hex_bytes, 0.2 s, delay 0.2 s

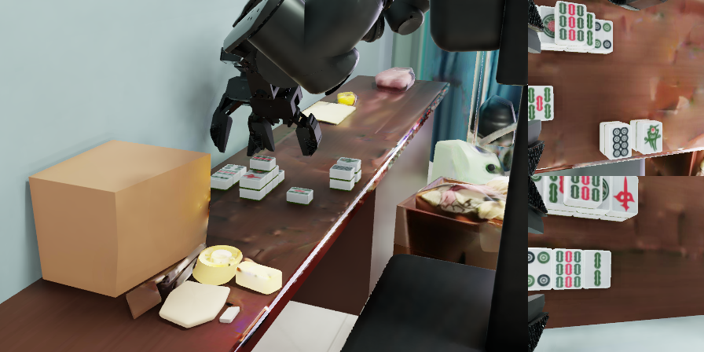R -62 418 1282, -18 88 -44, -93 -1 37, 56. L 48 373 1147, 19 88 43, 92 0 -40, 61. Camera 478, 0 35 94, 100 0 0

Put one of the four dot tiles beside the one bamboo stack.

7A48088A98008008005BA8008008008008008003F8
